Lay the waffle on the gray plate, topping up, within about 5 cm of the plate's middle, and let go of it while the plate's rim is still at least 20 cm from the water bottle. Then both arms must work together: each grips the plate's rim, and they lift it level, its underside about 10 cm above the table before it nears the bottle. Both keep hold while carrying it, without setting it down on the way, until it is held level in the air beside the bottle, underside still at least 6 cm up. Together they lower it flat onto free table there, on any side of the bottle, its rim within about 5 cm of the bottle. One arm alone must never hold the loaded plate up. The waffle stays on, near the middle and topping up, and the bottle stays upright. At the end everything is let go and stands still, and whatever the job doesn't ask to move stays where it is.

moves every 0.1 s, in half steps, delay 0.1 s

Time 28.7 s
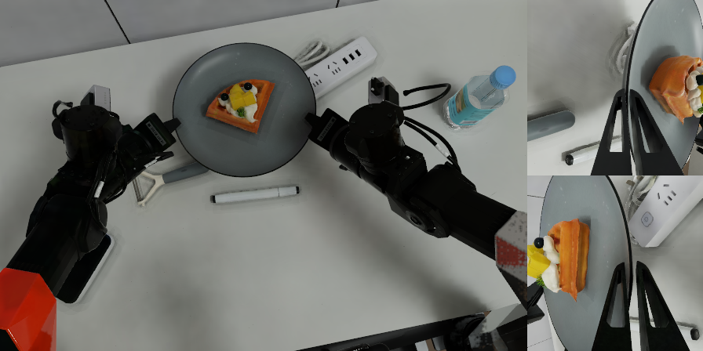C579 R521680309446557562564575486006 L471680306548558566563425520005

R574490480 L577484478506502499496
R574488480 L576484480506504499496
R574490482 L576484480
R576490482 L576486480
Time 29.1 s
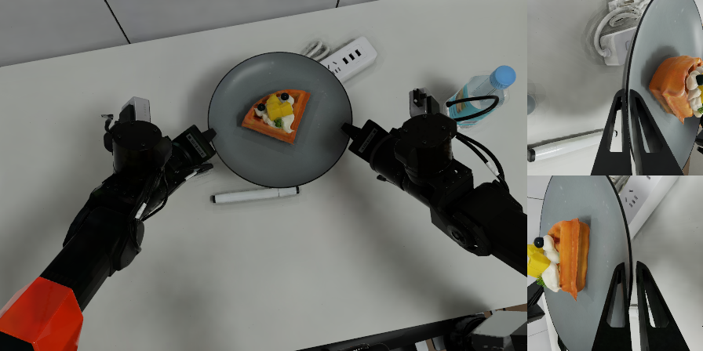C579 R535680305446557562564576487006 L485679302548558566564425519005

R576492482 L576488480
R578492483 L578490481
R578492483 L578490481
R578494483 L578490483
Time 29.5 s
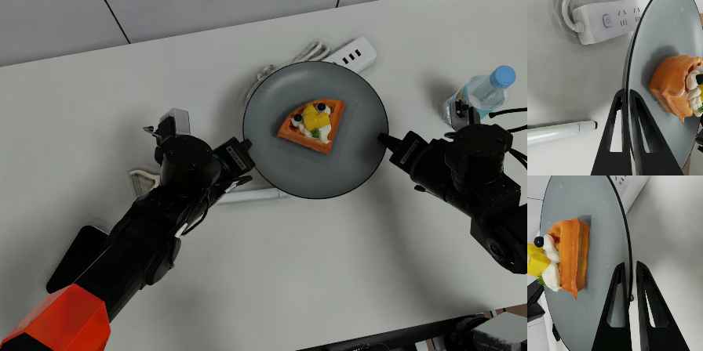C579 R548680301445556562564576487006 L499679298548557567564425518005

R578494483 L578492483
R578496483 L578494481
R576496482 L576494480
R576496482 L576494480
